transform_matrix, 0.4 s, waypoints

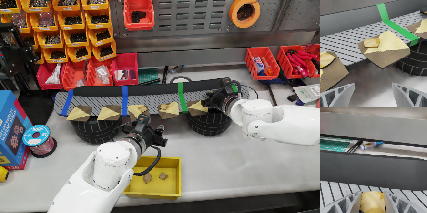R 621 -66 163, 87 11 -48, 13 -99 0, 24. L 507 166 160, 73 -47 -49, -54 -84 0, 39. Camera -2 226 849, 65 -10 -76, -15 -99 0
right matrix: 0.471 0.130 0.872 0.621 0.065 -0.991 0.113 -0.066 0.880 0.003 -0.475 0.163; gripper: 0.024
left matrix: 0.413 -0.540 0.734 0.507 -0.268 -0.842 -0.468 0.166 0.870 -0.003 -0.493 0.160; gripper: 0.039

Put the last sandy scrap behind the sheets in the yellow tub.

right matrix: 0.453 0.281 0.846 0.552 0.128 -0.960 0.250 -0.038 0.882 -0.004 -0.471 0.181; gripper: 0.016
left matrix: 0.429 -0.402 0.809 0.555 -0.189 -0.915 -0.355 0.134 0.883 -0.001 -0.469 0.195; gripper: 0.040
